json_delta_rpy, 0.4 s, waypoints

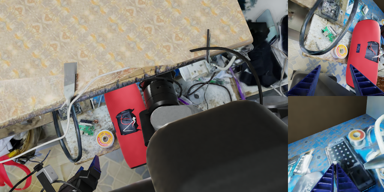R 417 -72 44, 90 -15 -42, -26 -93 -24, 7. L 154 201 105, 60 -32 -73, 23 -81 54, 64. Camera 129 48 1107, 15 -5 -99, -33 -94 0

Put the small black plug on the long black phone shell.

{"right": {"position": {"x": 7.0, "y": -1.6, "z": -3.7}, "rotation": {"roll": -0.5, "pitch": -0.1, "yaw": 0.0}, "grip": 0.00}, "left": {"position": {"x": 0.2, "y": 0.0, "z": 0.1}, "grip": 0.61}}
